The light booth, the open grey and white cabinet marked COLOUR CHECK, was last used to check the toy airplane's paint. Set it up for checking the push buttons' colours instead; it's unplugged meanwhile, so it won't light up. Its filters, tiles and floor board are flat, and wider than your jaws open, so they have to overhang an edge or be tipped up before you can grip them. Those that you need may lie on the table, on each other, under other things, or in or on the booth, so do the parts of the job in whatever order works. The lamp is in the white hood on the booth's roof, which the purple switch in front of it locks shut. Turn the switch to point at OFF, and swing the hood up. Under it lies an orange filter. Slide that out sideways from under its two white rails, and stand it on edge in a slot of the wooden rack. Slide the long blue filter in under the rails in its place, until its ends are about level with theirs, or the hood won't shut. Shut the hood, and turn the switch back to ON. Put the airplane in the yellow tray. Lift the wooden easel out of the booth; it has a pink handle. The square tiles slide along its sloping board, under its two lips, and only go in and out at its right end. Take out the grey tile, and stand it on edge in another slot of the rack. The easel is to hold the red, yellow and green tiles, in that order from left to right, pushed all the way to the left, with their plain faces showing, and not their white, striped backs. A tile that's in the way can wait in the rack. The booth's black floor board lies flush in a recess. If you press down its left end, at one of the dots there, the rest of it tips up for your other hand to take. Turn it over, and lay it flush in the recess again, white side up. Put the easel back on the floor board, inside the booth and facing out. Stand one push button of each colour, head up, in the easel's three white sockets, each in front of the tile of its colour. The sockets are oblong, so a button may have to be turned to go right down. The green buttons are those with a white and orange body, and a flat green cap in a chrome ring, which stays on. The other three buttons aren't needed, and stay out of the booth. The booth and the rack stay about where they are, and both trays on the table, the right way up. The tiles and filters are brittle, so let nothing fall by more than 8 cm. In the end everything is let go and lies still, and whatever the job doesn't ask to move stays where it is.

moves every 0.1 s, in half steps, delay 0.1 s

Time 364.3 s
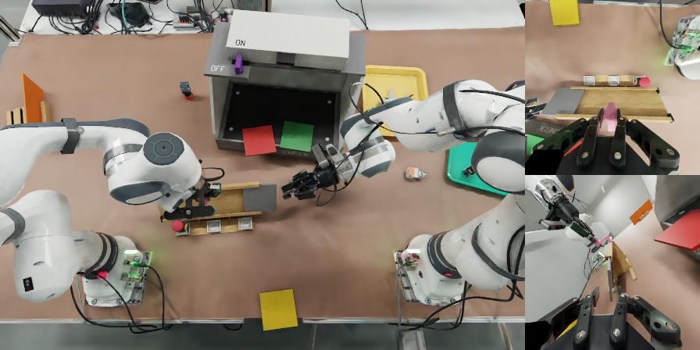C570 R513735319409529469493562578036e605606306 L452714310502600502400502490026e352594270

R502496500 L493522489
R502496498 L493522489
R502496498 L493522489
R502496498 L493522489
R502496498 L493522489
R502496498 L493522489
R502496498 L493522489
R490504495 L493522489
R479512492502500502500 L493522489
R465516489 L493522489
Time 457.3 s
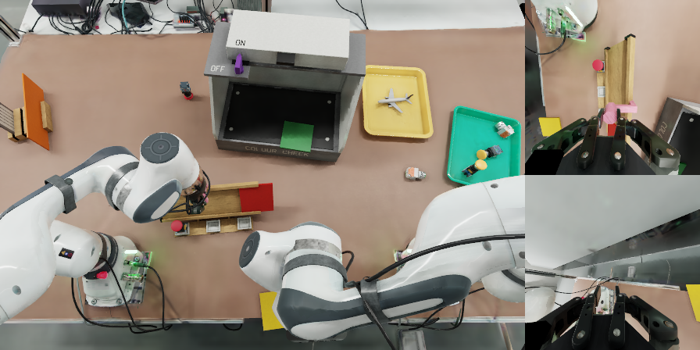C570 R557694230574561472433571479030e607597271 L452715310501600500490500600026e374605228

R508524501528454478500 L500522500
R502524502528454478500 L500522500
R496526504528454480500 L500522500
R490528505528454480500 L500522500
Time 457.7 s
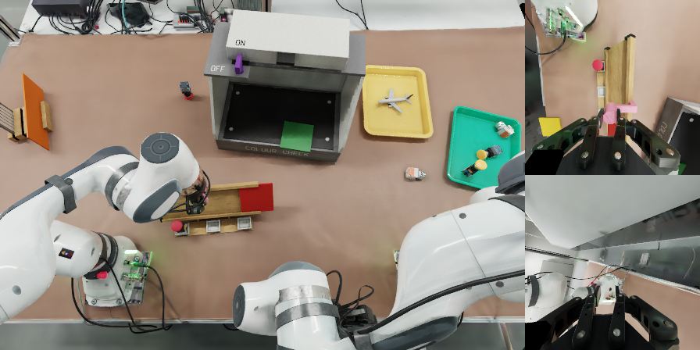C570 R562697230584554499447580472030e598602268 L452715310501600500490500600026e374605228

R484528505530454483500e402562477 L500522500
R478528502530454483500e400568473 L500522500
R472530500530454483500 L500522500
R462530497527456484500 L500522500
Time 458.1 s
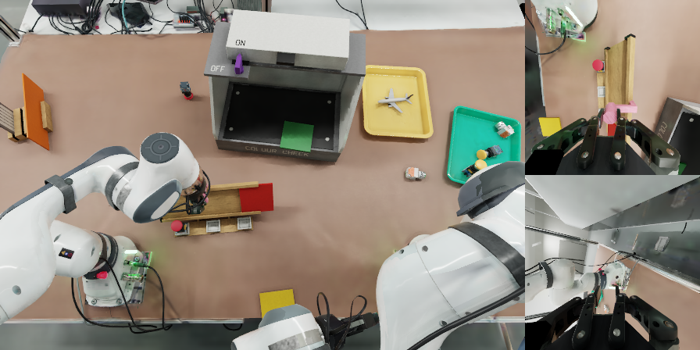C570 R564700231585545527463588470030e589608263 L452715310501600500490500600026e374605228

R456532494527456484500 L500522500
R451534490529454487500 L500522500
R447536485529454489500 L500522500
R442538477529454491500 L500522500
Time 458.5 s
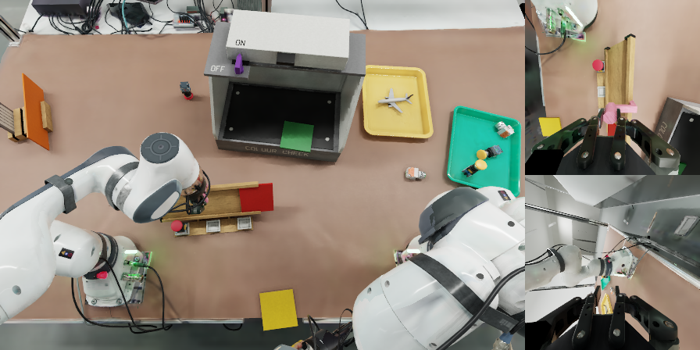C570 R562703231579533552478594474030e579618256 L452715310501600500490500600026e374605228

R436540472527454490500 L500522500
R431542468525452490500 L500522500
R429546464523452490500 L500522500
R425550459523452492500 L500522500
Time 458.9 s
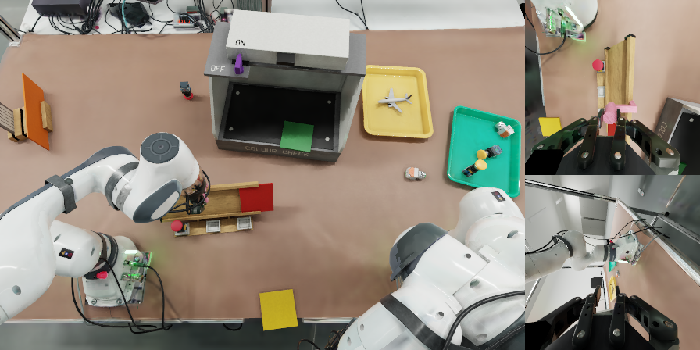C570 R555707228564521574489598481030e574630244 L452715310501600500490500600026e374605228

R426552453521452492500 L500522500
R426556449521452494500 L500522500
R427558445519452494500 L500522500
R429562443518452496500 L500522500
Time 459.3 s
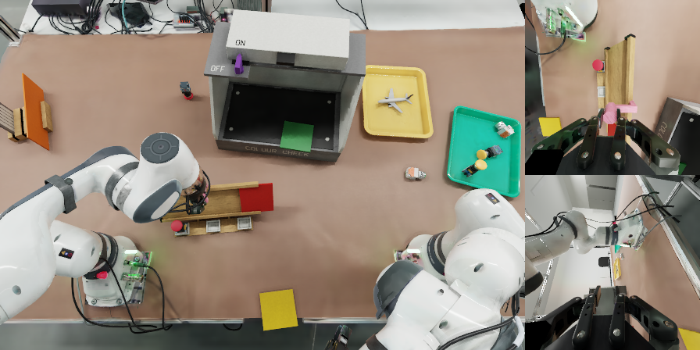C570 R548712223544512589497599488030e572642233 L452715310501600500490500600026e374605228

R431566442516452497500 L500522500
R435572442516452499500 L500522500
R437574442514452501500 L500522500
R441578446514452501500 L500522500
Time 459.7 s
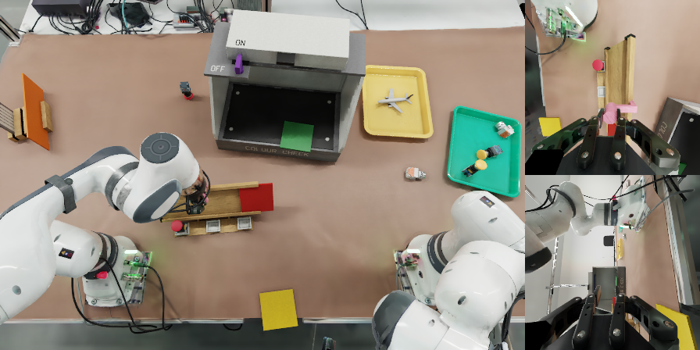C570 R538721213515504599503600496030e576655221 L452715310501600500490500600026e374605228

R442584451512452503500 L500522500
R444592455508450505500 L500522500
R443598459506450505500 L500522500
R447600467504450504500 L500522500
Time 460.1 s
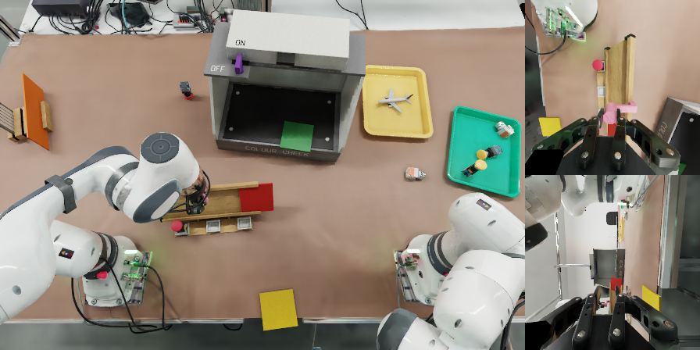C570 R533731207493500600504600500030e580662215 L452715310501600500490500600026e374605228

R450600473504450504500 L500522500
R455600484502450504500 L500522500
R457600488502450504500 L500522500
R460600494499452506500 L500522500
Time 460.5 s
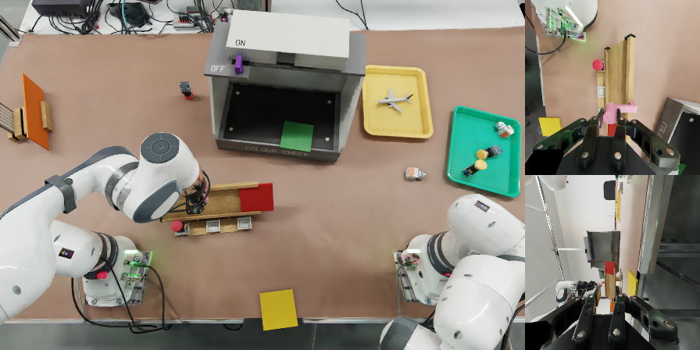C570 R528747203468500595504600501030e582667212 L452715310501600500490500600026e374605228

R464596497497454506500 L500522500
R474574500497464508500 L500522500
R471558513497472508500 L500522500
R466544521497478508500e483504515 L500522500
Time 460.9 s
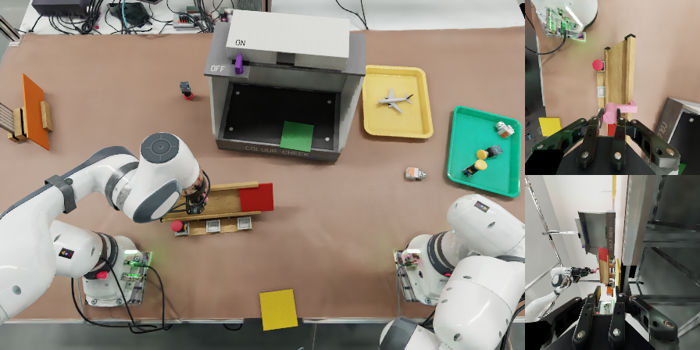C570 R525757203454500589504600502030e582668212 L452715310501600500490500600026e374605228

R464540525495480508500 L500522500
R466536525493484507500 L500522500
R470530525493488505500 L500522500
R474522524493492505500 L500522500
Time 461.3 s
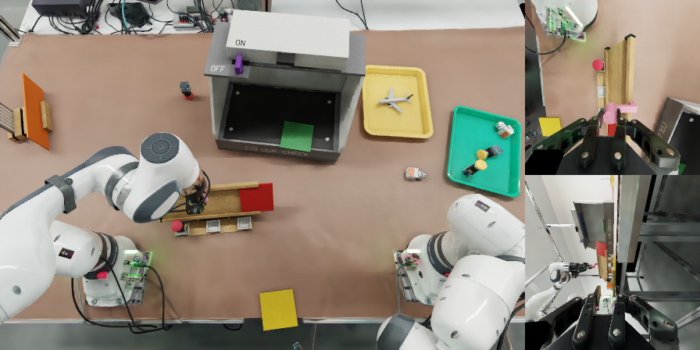C570 R522760206449499586503600503030e581668213 L452715310501600500490500600026e374605228

R476516520493492505500 L500522500
R476512518493492505500 L500522500
R476510518493492505500 L500522500
R476508520493492505500 L500522500
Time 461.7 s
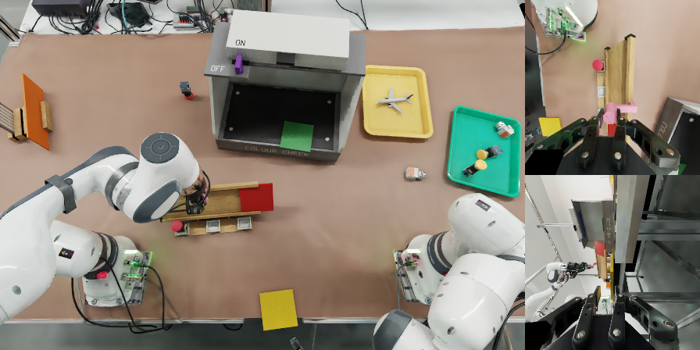C570 R520761209449499586503600503030e579668214 L452715310501600500490500600026e374605228

R476506516493492505500 L500522500
R479506512493492505500 L500522500
R481506508493492505500 L500522500
R484506505493492505500 L500522500
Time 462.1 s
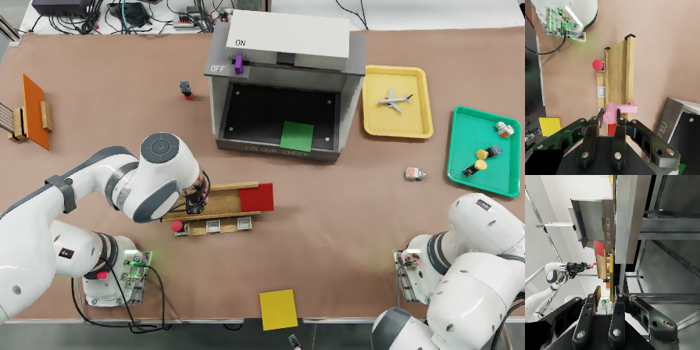C570 R519761211449499586503600502030e578667215 L452715310501600500490500600026e374605228

R486506503493492505500 L500522500
R490506505495494506500 L500522500
R492504503 L500522500
R496502502 L500522500
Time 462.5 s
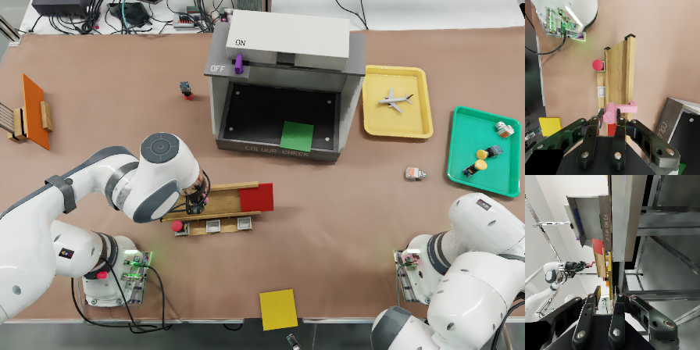C570 R518762211446500584500600500030e578666216 L452715310501600500490500600026e374605228

L500522500
L500522500
L500522500
L500522500
L500522500
L500522500
R495502514502502500500 L500522500
R490502527504502500500 L500522500
R480502540 L500522500
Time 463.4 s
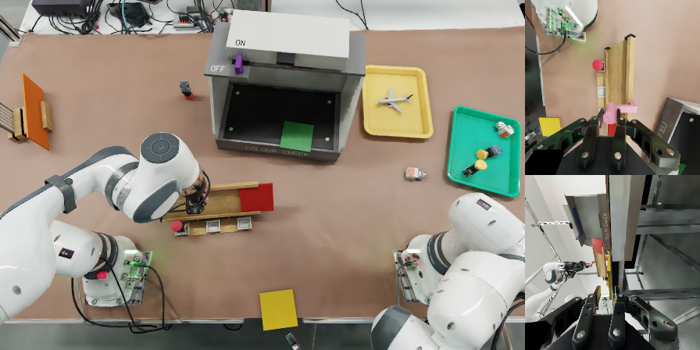C570 R517762212446500584500600500030e577666216 L452715310501600500490500600026e374605228

R476502548 L500522500
R478502540 L500522500
R481500534 L500522500
R486498527 L500522500
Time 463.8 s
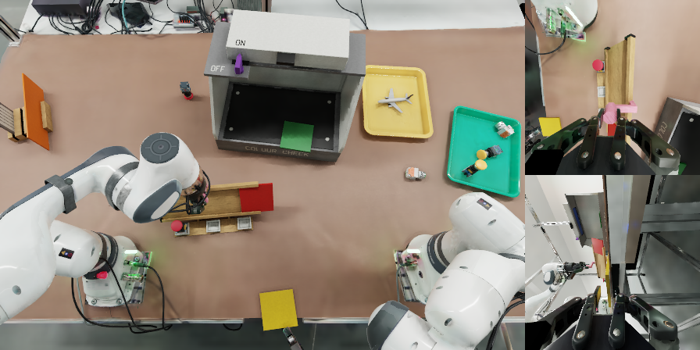C570 R513763219447498585500600502030e575666219 L452715310501600500490500600026e374605228

R488496523 L500522500
R490496517 L500522500
R491498515 L500522500
R491498515 L500522500
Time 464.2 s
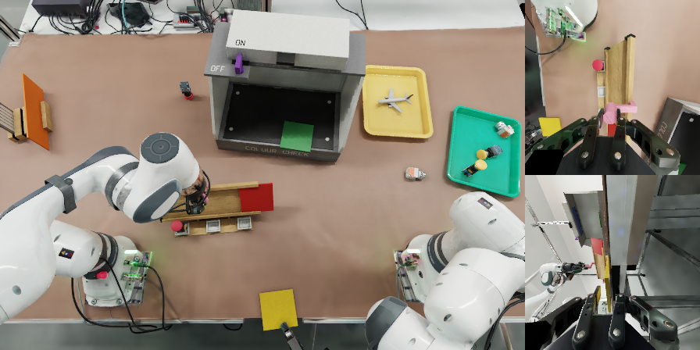C570 R512762221447498585500600502030e574665220 L452715310501600500490500600026e374605228

R490500517 L500522500
R488500519 L500522500
R490498517 L500522500
R493498511 L500520500
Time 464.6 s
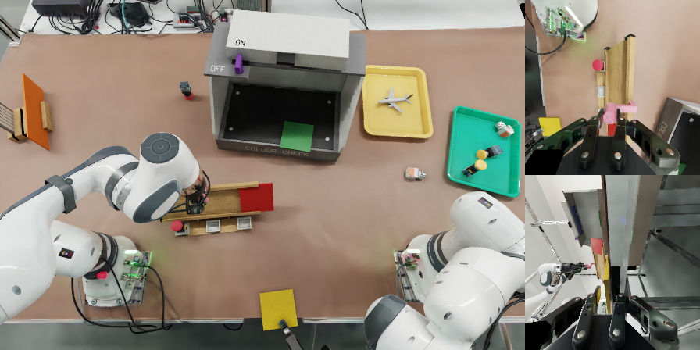C570 R511763223447498585500600502030e574664221 L452715310501600500490500600026e374605228

R495498508 L500522500
R498498504 L500522500
L500522500
L500522500
L500522500
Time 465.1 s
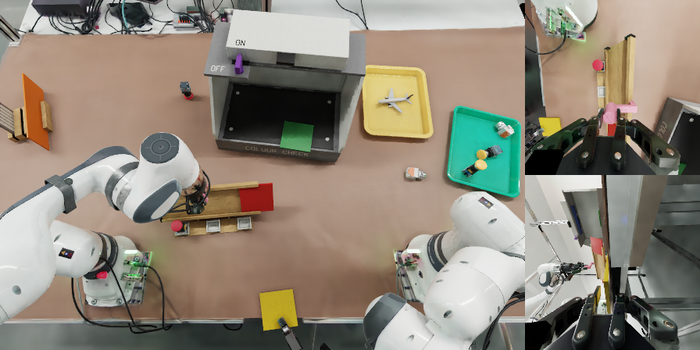C570 R510762224447499585500600502030e573663221 L452715310501600500490500600026e374605228

L500522500
L500522500
L500522500
L500522500
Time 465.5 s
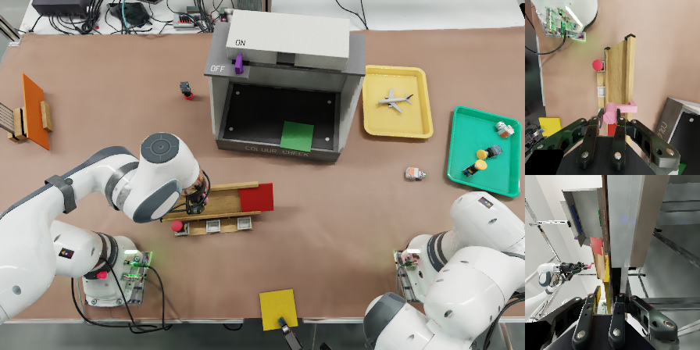C570 R510762224447499585500600501030e573663221 L452715310501600500490500600026e374605228

L500520500
L500522500
L500522500
R500500498500500500470 L500520500
R500500498500500500470 L500522500
R500500498500500500472 L500522500
R500500498500500500488 L500522500
